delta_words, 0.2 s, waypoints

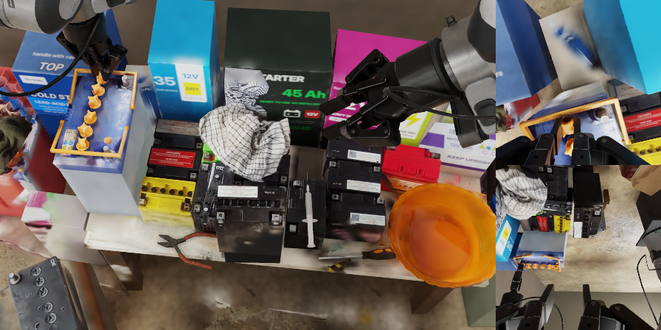R 109 616 420, -74 67 1, -1 0 -100, 36. L -283 822 673, -1 100 2, 92 1 -38, 17. Camera 1049, -1 87 49, 100 1 0

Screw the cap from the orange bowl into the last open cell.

R right 0 tipaway 0 open 1 L right 0 ccw 1 close 17
